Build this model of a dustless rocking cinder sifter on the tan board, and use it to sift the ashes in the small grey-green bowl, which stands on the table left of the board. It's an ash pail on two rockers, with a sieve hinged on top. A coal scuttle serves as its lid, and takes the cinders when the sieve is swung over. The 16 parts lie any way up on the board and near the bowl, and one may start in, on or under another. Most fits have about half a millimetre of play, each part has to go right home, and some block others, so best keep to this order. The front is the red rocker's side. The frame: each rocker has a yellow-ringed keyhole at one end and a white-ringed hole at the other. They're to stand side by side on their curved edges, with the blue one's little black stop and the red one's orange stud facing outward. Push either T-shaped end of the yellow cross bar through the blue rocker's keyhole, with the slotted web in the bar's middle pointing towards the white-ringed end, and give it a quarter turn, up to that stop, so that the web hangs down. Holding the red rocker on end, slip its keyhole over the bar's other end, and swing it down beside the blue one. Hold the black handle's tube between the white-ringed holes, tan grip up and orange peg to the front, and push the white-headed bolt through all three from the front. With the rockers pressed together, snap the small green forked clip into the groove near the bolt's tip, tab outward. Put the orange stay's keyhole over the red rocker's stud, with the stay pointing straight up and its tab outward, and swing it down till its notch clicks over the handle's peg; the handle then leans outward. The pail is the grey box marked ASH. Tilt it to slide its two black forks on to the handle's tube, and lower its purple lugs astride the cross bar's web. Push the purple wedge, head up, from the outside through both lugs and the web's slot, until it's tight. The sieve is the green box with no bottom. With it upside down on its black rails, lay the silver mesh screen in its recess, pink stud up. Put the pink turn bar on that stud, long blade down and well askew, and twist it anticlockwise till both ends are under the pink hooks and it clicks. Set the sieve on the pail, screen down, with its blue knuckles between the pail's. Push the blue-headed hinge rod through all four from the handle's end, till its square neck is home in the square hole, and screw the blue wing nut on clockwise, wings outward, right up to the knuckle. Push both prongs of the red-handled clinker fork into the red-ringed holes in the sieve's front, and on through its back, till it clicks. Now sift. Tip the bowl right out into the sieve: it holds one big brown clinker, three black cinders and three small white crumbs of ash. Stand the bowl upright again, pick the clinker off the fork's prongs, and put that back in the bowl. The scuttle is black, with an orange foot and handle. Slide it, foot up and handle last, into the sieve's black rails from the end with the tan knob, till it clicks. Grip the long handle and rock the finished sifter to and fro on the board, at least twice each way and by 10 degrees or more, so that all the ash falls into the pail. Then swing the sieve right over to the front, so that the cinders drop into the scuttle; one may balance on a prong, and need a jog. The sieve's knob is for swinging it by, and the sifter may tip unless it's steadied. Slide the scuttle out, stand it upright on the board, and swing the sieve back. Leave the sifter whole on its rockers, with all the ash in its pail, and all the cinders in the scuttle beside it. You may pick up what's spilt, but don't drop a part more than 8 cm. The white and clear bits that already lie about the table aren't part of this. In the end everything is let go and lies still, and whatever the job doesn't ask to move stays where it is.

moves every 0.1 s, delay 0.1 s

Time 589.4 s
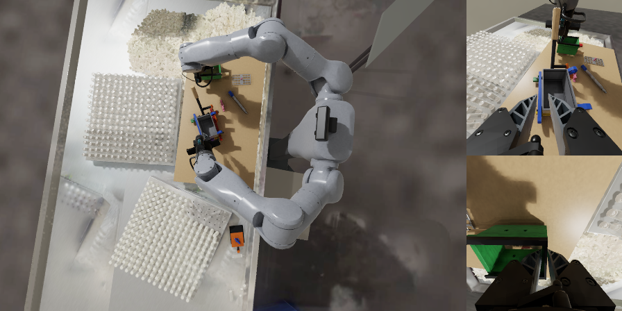C586 R459764377499596527400501492007e531672359 L463743293478571567595499532020e532654215

R503479498499501501495 L487485484502498496540
R513466489493503504495 L476471470506495491540
R524459481488504507495 L473463460509493487530
R532453471481506512495 L484459451511491486518
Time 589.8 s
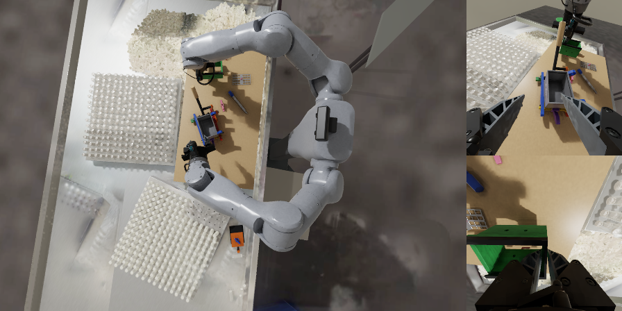C586 R462756375497598522400498495007e537665363 L459735285484569570593486534069e533655212

R536451464476508515495 L500457449512490485507
R537451459471509518495 L517456451513491487500e530504458
R535453456468510520495 L527456454512492490500e539504455
R531458453466511520495 L538458459514493490500
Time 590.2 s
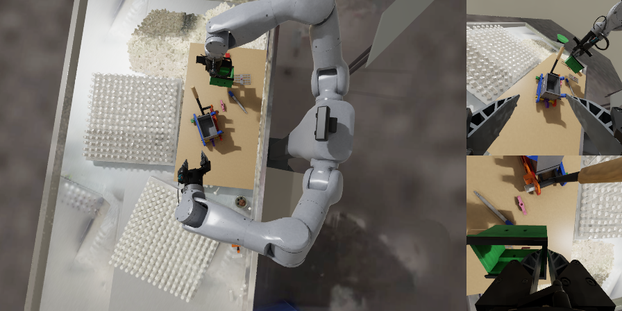C586 R474741363480598495402481508007e559652377 L460720267489562578584464540081e539657202

R528462453465511520495 L542459461515493490500
R522468452465511521495 L548473472520491487500
R517472451465510521495 L551485483525488485500
R512478451464510521495 L534516511524490486500e535551461
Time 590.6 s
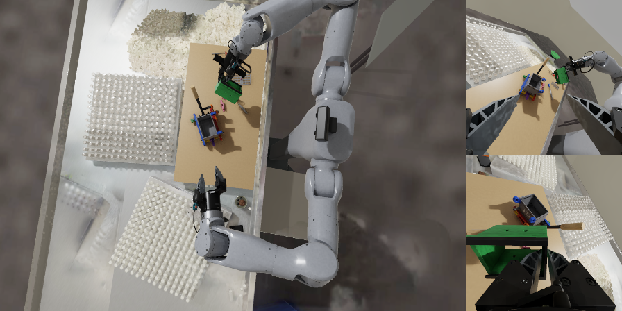C586 R485726343446572457417463542007e589669400 L479706251488542590568438538081e559663183

R507481450463509521495e528554513 L513538535522492490500e504551476
R498483443461510525495 L504547540516495492500
R498492446461511523495 L502547536510497493500
R494508452463510519495 L500535526506498496500
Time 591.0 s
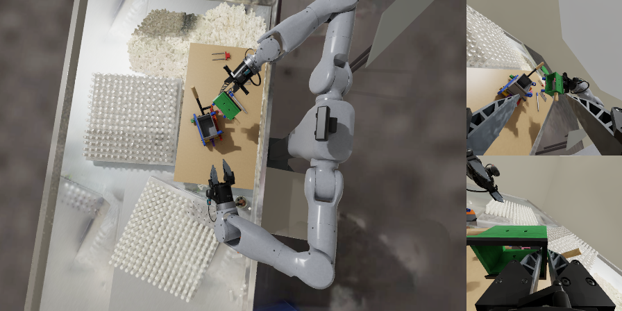C586 R484720327422525443437466570007e597694406 L484719263481518596556421526081e563679173

R488516454464509517495 L502528519503499496500
R481522459466507514495 L501514510
R475525465469507512495 L501507504
R476523476478505508495e477569454
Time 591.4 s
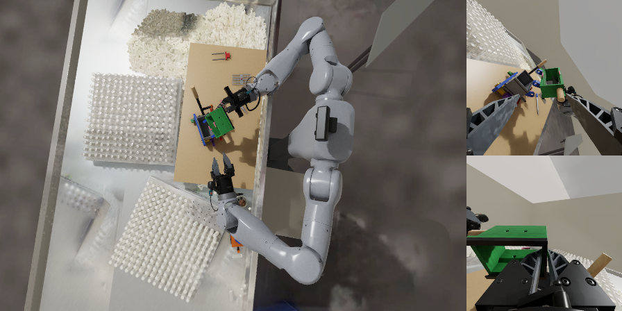C586 R477725312414479453455487588007e587732400 L485727269480515597552418523081e557681174

R482517482485503505495e482540465
R489505493493502504495
R496500497
R500497500
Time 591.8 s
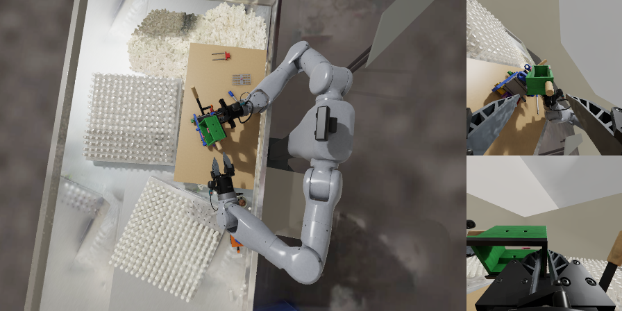C586 R471732306414466461459500591007e581750387 L485728269481515597552418523081e557681175

R500497500
R500497500
R500498500
R500498500
R500497500
R500498500
R500498500
R500498500
R500498500
R500498500
R500498500 L498503511
R500498500 L495506523
L496511536
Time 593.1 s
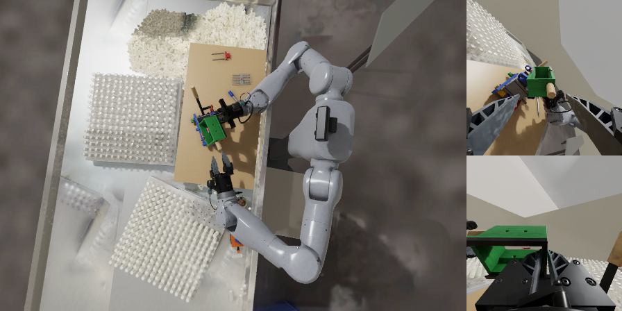C586 R471732306415465461459500591007e581750387 L483728270479514597553418523081e556680175

L496514543501501499500
L498512538
L500510530
L499505520
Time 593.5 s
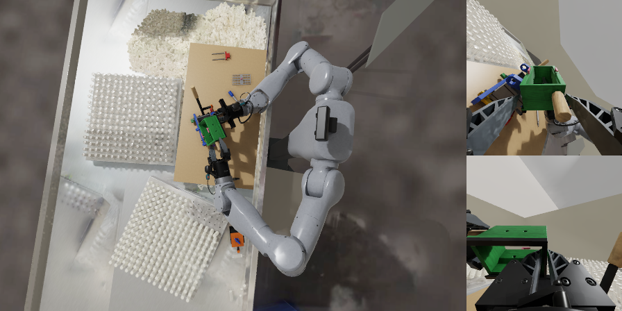C586 R471731306415465461459500591007e581750387 L480732286479513597552418522081e543677183

L499504513e492503505
L499502506e497504501
L500501502
hold
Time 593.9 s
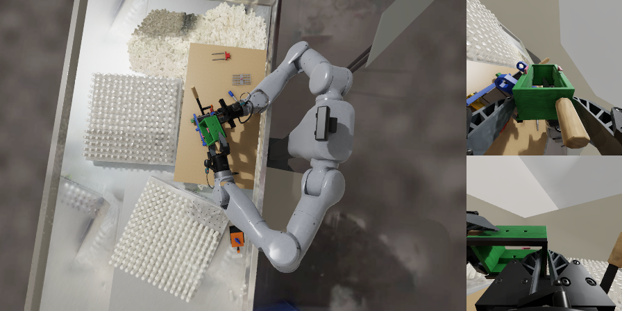C586 R471731306415465461459500591007e581750387 L480733291480514597552418522081e539678186

hold
hold
L501500500500500500460
L500500500500500500460
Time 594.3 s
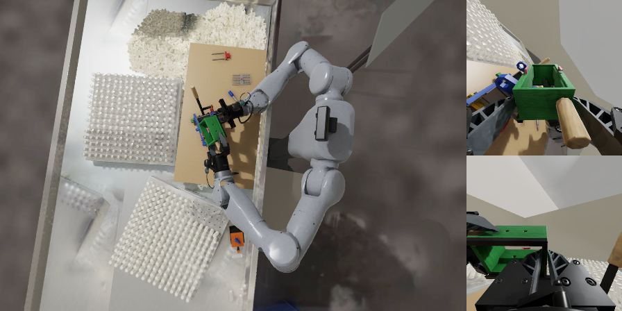C586 R471731306415465461459500591007e581750387 L480733291480514597552418522076e539678186

L500500499500500500460
L500500499500500500460
L500500499500500500460
hold
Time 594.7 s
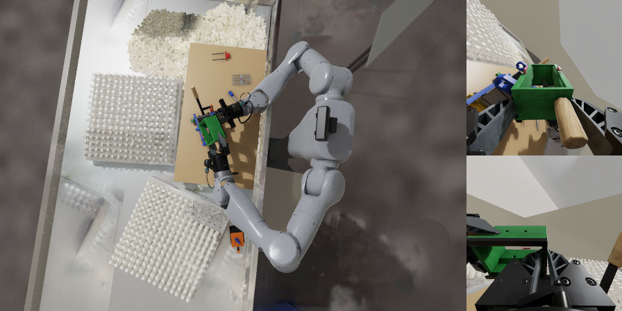C586 R471731306415465461459500591007e581750387 L480733291480514597552418522070e539678186

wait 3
R500500500500500500518
R500500501500500500518
R499501501500500499513
R499502500
R500502500
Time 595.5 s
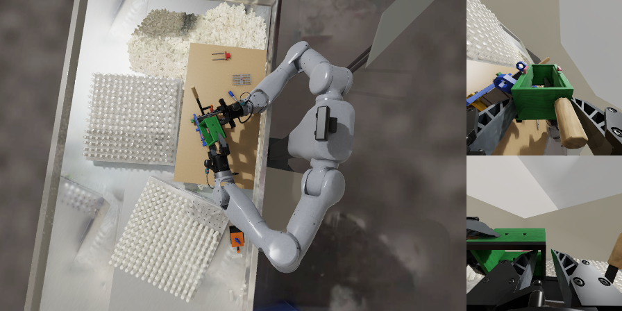C586 R471731306415464462459501591023e581750387 L480733290480514597552418522070e539678186

R500503500
R500503500
R499503500
R499503500
R499504501
R499504501
R499504501
R499503501
R499503501
R499503500
R500503500
R500503500
R499503500
R499503500
R500503500
R509507504
R518510508
R529515518506498496500
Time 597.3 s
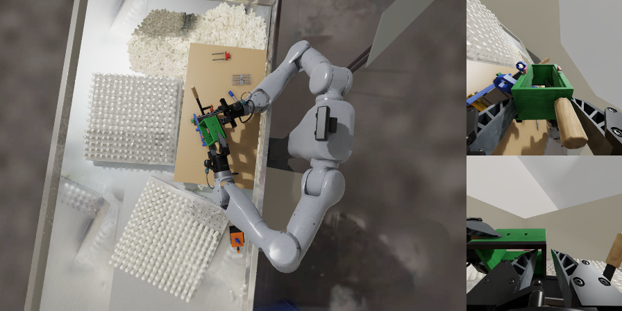C586 R473731307415464462459501591023e582749387 L480733291480514597552418522070e539678186

R536518525511496493500
R528514532522491487500
R518510534530487482500
R512501539535486483500
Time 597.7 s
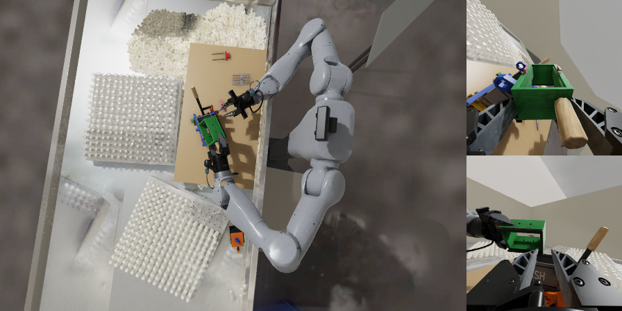C586 R485736316416485448449491586023e592726402 L480733291480514597552418522070e539678186

R511501540536486483500
R510500541536486483500
R509499543535486482500
R510506545534487483500
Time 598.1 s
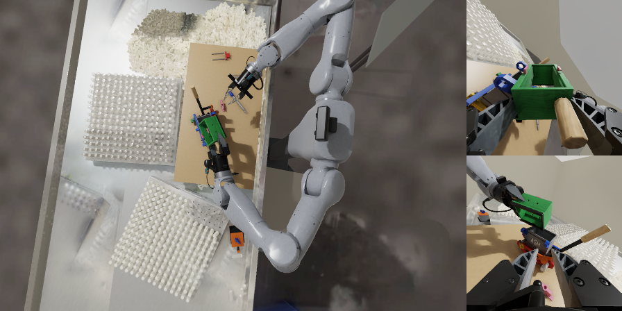C586 R491738330433535434426473561023e597690407 L480733291480514597552418522070e539678186

R512512545532487483500
R516522544531487482500
R518526543530488482500
R521530541530488480500e470473493
